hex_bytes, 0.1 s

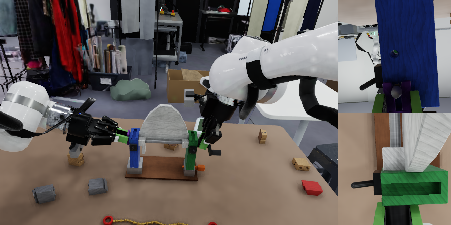R 136 447 614, -26 96 4, 0 -4 100, 25. L -114 440 615, 97 26 -1, 1 1 100, 27. Camera 593, 3 49 87, 100 -6 0

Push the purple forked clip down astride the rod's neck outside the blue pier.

800800800800800800FFB81F807808800800800FFD
